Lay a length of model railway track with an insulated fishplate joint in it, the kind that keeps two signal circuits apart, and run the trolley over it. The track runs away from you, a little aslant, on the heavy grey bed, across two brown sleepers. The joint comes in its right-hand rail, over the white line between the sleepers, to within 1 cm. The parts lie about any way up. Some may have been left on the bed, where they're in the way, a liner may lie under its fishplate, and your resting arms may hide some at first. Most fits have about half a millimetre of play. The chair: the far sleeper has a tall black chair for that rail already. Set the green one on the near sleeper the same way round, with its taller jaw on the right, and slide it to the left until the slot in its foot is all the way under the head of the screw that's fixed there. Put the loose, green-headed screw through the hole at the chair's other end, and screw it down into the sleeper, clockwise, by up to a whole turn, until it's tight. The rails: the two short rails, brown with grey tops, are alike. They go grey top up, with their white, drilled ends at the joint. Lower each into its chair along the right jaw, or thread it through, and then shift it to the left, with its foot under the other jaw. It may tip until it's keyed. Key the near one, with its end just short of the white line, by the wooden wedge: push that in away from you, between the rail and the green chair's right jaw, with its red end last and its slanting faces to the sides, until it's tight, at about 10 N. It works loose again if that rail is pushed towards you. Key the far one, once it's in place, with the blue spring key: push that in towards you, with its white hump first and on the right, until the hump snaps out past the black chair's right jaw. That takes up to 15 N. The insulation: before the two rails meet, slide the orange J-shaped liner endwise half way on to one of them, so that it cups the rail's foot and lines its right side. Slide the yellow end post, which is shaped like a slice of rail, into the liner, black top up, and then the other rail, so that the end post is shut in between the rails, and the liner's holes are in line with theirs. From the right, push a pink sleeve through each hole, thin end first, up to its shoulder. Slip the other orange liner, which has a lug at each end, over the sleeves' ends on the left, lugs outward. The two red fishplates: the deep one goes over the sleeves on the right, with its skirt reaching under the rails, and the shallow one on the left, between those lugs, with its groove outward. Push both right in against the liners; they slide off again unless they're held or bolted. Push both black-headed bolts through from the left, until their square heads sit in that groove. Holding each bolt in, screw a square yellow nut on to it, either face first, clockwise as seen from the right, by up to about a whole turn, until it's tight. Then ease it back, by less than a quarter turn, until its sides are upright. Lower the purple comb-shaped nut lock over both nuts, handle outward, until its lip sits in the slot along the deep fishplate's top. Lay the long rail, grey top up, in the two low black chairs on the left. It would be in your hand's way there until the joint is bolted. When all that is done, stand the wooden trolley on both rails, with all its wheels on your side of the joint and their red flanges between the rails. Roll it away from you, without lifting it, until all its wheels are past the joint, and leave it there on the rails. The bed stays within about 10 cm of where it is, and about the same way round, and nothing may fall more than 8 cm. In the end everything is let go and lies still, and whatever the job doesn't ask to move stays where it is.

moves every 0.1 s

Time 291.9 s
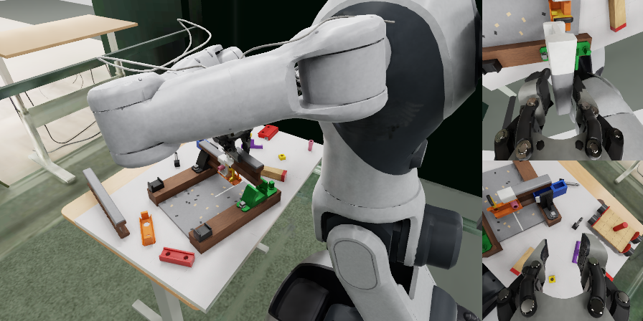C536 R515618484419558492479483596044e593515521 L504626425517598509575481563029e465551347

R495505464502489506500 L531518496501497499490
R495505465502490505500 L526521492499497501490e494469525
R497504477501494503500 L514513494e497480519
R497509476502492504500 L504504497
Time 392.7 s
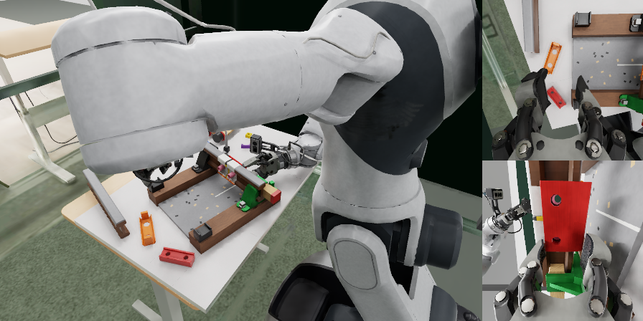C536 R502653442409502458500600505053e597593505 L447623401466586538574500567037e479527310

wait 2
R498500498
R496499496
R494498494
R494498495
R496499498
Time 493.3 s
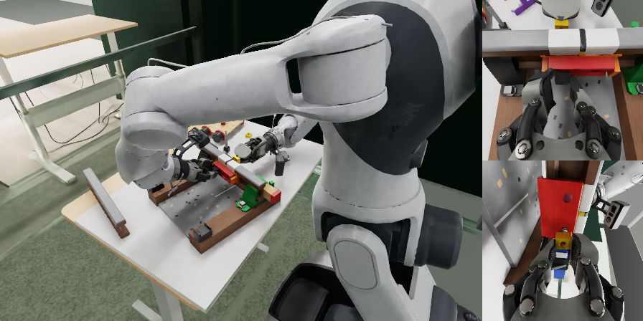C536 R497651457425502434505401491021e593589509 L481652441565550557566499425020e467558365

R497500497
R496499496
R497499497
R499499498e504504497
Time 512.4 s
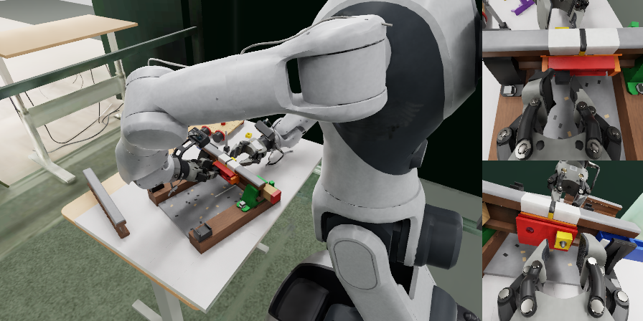C536 R495651454425502434437468571041e596592506 L481652441565550557566499425020e467558365

R502500501514499512500
R502501500514499512500
R501500501514500512500
R501501500514499512500
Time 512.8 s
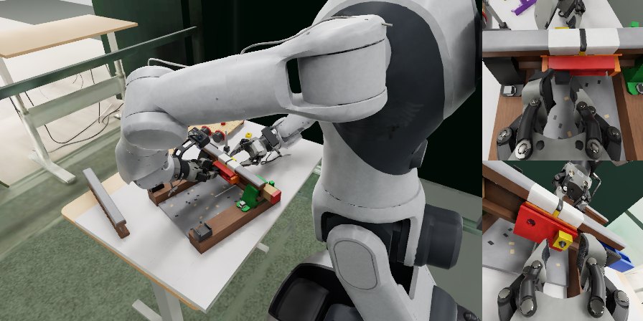C536 R495650454425502434445443561041e596592507 L481652441565550557566499425020e467558365

R501501500514499512500
R501501500515500512500
R501501499514499512500
R501501500514499512500
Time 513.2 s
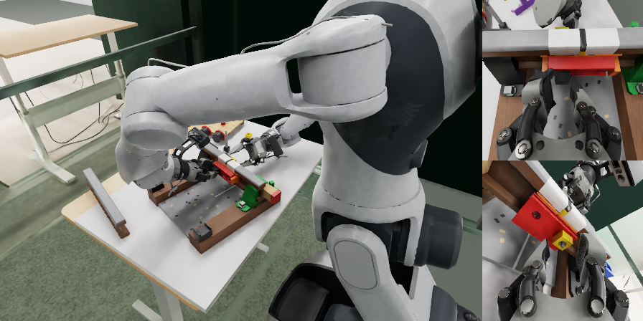C536 R495651454425502434458422546041e595591507 L481652441565550557566499425020e467558365

R500502501515500512500
R501501499514499512500
R501500499514499512500
R500501500514500512500e494495504
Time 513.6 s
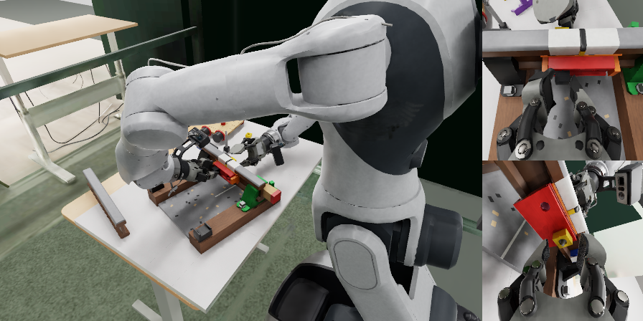C536 R495651454424502435474407527041e594591507 L481652441565550557566499425020e467558365

R501500499514499512500e494495503
R501501498514498512500
R500500500514500512500
R500501500514500512500
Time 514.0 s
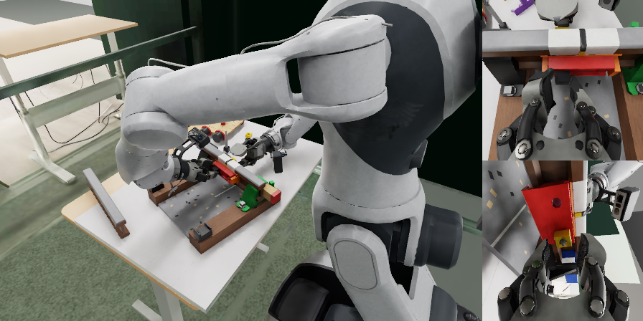C536 R495651454424502434492401506041e593590508 L481652441565550557566499425020e467558365

R500500498514499512500
R498501498514500512500
R497499496507500507495
R497500496501499501495e504506495
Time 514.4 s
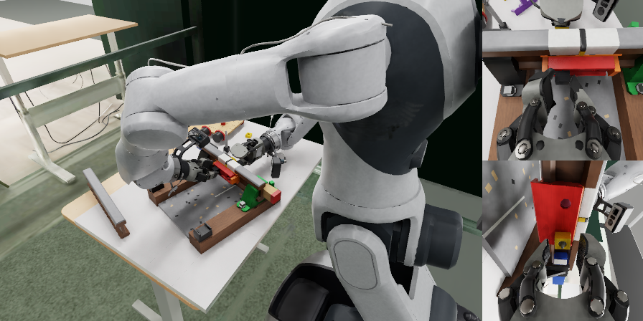C536 R494651453425502434505400491039e592590508 L481652441565550557566499425020e467558365

R499501498500499500461e505505496
R500501500500501500463
R501501499500500500477
R501500499500500500479
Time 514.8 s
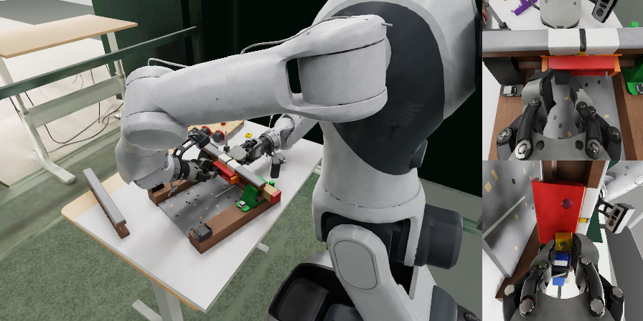C536 R493651453425502434505401491022e593591507 L482652441565550557566499425020e467558365

R501500499500500500479
R501500499500500500479
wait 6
R500500499493500494490
R500500499487500489490
R500499499486500488490
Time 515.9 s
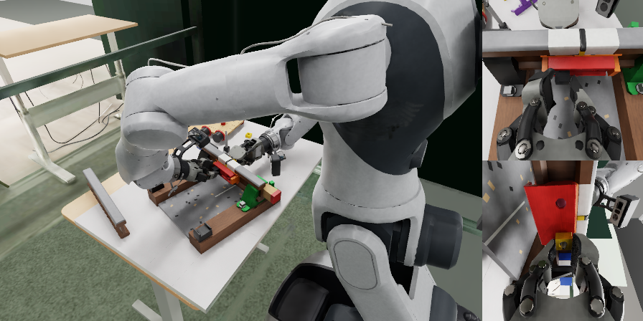C536 R493651453424503435494400503022e593591507 L482652441565550557566499425020e467558365

R500499499486500488490
R500499499486500488490
R500499499486500488490
R500499499486500488490
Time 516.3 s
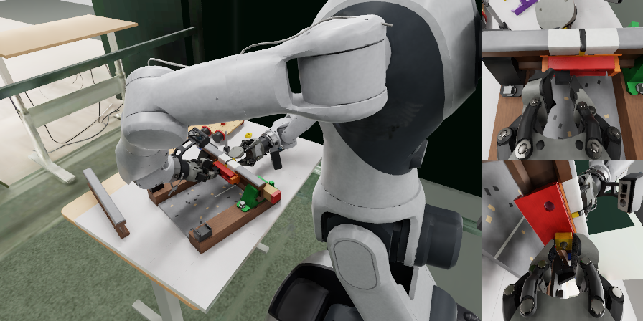C536 R494651453425503434475406524022e593591507 L482652441565550557566499425020e467558365

R500499500486500488490
R500499500486501488490
R500499500486501488490
R500498499486500488490
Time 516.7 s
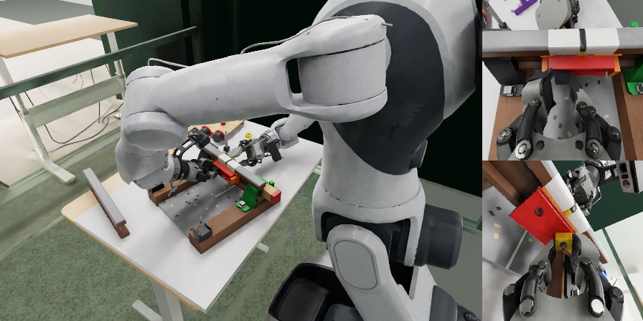C536 R494651453425503434459419543022e594592506 L482652441565550557566499425020e467558365

R500498499486500488490
R500498500485500488490
R500498500485500489490
R499498500486501489490
